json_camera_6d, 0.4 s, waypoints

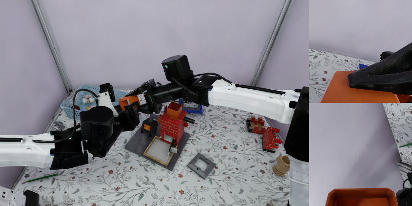R -76 -4 609, -93 23 30, 31 91 28, 48. L -85 12 594, 31 -53 79, 88 -16 -45, 61. Camera 678, -1 -77 -64
{"right": {"position": [-0.076, -0.004, 0.609], "rotation": [0.210, -0.356, 0.911, 0.312, 0.907, 0.283], "gripper": 0.048}, "left": {"position": [-0.085, 0.012, 0.594], "rotation": [-0.361, -0.832, -0.422, 0.881, -0.155, -0.447], "gripper": 0.061}}

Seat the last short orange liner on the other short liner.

{"right": {"position": [-0.076, -0.004, 0.609], "rotation": [0.210, -0.356, 0.911, 0.313, 0.907, 0.283], "gripper": 0.035}, "left": {"position": [-0.101, 0.028, 0.563], "rotation": [-0.372, -0.825, -0.424, 0.876, -0.162, -0.453], "gripper": 0.062}}
